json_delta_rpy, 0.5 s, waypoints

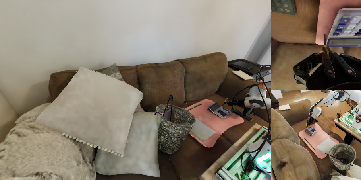R 592 400 251, -2 79 -62, -100 -2 1, 7. Camera -715 74 1025, 44 69 -57, 86 -51 6

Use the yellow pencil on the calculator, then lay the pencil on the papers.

{"arm": {"position": {"x": -34.7, "y": -1.2, "z": 1.1}, "rotation": {"roll": 0.0, "pitch": 0.3, "yaw": 5.0}, "grip": 0.00}}
